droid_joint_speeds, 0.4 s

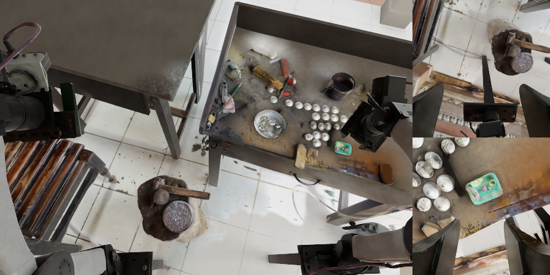R joints -11 91 65 -43 13 29, 320 -392 103, 30 -28 -91, -67 -74 1, 50. L joints 12 85 111 -87 6 9, 274 356 324, 49 0 -87, 3 -100 1, 87. Camera 17 58 839, 40 -2 -91, -4 -100 0

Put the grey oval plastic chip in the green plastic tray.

[0.00, -0.01, -0.01, 0.02, 0.01, 0.00, 0.42, 0.00, 0.00, 0.00, 0.00, 0.00, 0.00, 0.00]
